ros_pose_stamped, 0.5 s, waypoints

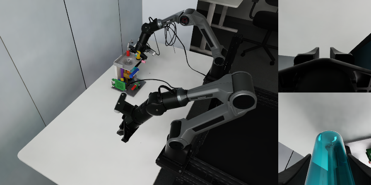R 486 -172 78, 19 46 -87, -93 37 -1, 67. L 208 364 178, 55 16 -82, -28 96 0, 23. Camera -106 758 851, 37 -63 -69, -86 -51 0
right_pose: {position: {x: 0.4862, y: -0.1722, z: 0.0775}, orientation: {x: -0.542, y: 0.800, z: 0.141, w: 0.215}}
right_gripper: {position: 0.0665}
left_pose: {position: {x: 0.2082, y: 0.3643, z: 0.1777}, orientation: {x: -0.137, y: 0.944, z: 0.044, w: 0.297}}
left_gripper: {position: 0.0232}

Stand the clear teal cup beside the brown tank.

right_pose: {position: {x: 0.4858, y: -0.1720, z: 0.0604}, orientation: {x: -0.543, y: 0.800, z: 0.142, w: 0.214}}
right_gripper: {position: 0.0252}
left_pose: {position: {x: 0.2082, y: 0.3641, z: 0.1776}, orientation: {x: -0.137, y: 0.944, z: 0.044, w: 0.296}}
left_gripper: {position: 0.0223}
